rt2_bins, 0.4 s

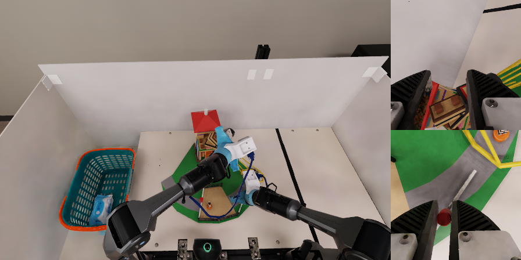R 238 -134 53, 40 5 -92, 12 -99 0, 15. L 371 -76 279, 77 -41 -50, -64 -37 -67, 39. Camera -80 70 905, 63 0 -78, -2 -100 -1

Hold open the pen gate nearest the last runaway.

0 120 119 129 128 138 98 220 128 129 125 122 130 119 144
